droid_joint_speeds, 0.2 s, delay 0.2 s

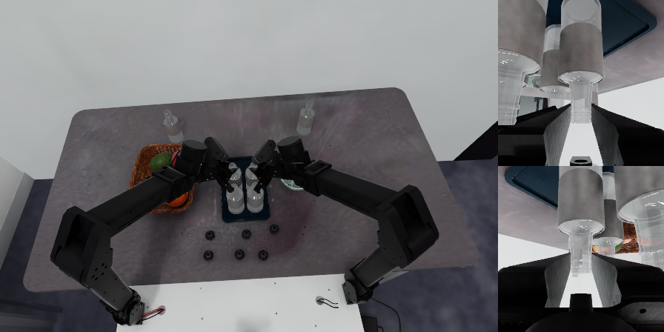R joints 27 91 55 -3 -17 -17, 366 -62 143, 49 63 -61, -79 61 0, 22. L joints -31 99 64 -5 19 16, 370 7 145, 43 -67 -61, 84 54 1, 22. Camera -93 -15 920, 51 -3 -86, -9 -100 -1

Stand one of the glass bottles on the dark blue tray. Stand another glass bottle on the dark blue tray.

[-0.01, 0.00, 0.03, -0.03, -0.01, -0.01, 0.55, 0.00, 0.01, 0.00, 0.02, 0.00, 0.00, 0.56]
